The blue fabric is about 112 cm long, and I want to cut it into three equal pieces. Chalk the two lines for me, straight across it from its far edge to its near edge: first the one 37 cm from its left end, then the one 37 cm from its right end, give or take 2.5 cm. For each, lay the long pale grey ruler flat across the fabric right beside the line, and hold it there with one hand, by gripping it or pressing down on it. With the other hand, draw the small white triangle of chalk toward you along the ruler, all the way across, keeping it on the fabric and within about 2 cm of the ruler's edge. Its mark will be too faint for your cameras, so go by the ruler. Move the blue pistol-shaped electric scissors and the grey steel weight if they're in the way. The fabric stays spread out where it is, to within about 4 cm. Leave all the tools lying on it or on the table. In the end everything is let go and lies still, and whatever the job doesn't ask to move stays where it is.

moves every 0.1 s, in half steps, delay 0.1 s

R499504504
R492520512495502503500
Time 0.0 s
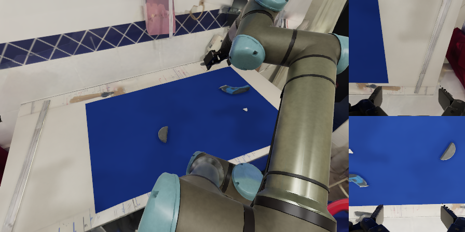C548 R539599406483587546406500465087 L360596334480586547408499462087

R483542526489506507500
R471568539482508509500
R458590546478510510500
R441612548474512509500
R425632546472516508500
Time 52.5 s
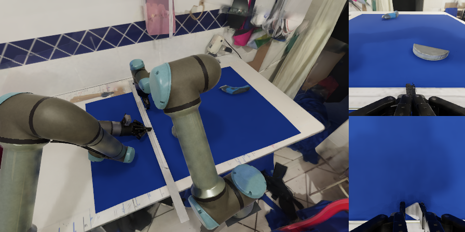C548 R453703451504600501538499407023 L462701405581549533538500407000

R512494470 L501506498
R510494476 L501506498
R510496476 L501506498
R510496476 L501506498
R511498472 L501506498
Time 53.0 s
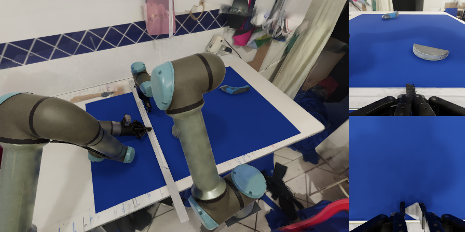C548 R456703444504600501538499407023 L462701405581549533538500407000

R512498470 L501506498
R512498470 L501506498
R514498469 L501506498
R513498471 L501506498
R510496476 L501506498
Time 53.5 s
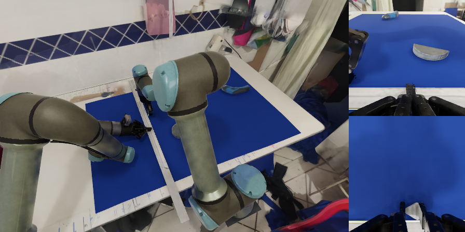C548 R458703438504600501538499407023 L462701405581549533538500407000

R510496476 L501506498
R510496474 L501506498
R512496470 L501506498
R512496470 L501506498
R512496470 L501506498
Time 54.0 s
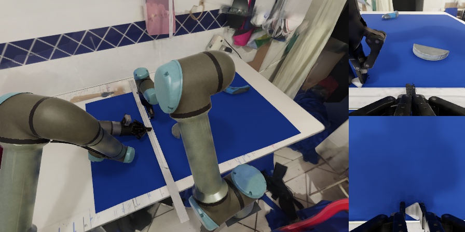C548 R461703432504600501538499407023 L462701405581549533538500407000

R512496470 L501506498
R511498472 L501506498
R509498478 L501506498
R510498476 L501506498
R511498472 L501506498
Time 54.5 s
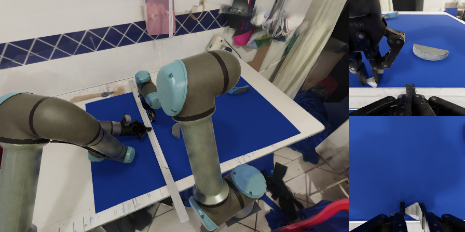C548 R463703425504600501538499407023 L462701405581549533538500407000

R512498468 L501506498
R512498470 L501506498
R512498470 L501506498
R512496470 L501506498
R512496468 L501506498
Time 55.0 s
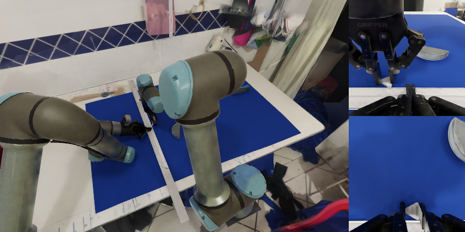C548 R466703418504600501538499407023 L462701405581549533538500407000

R510496476 L501506498
R510498476 L501506498
R510498476 L501506498
R512498470 L501506498
R513498471 L501506498
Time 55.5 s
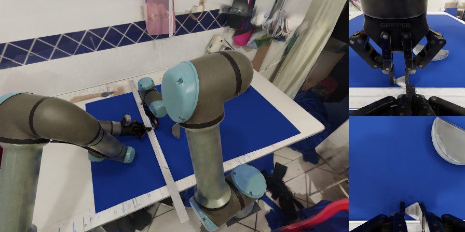C548 R468703412504600501538499407023 L462701405581549533538500407000

R513498471 L501506498
R512498470 L501506498
R512498470 L501506498
R510498476 L501506498
R510498474 L501506498
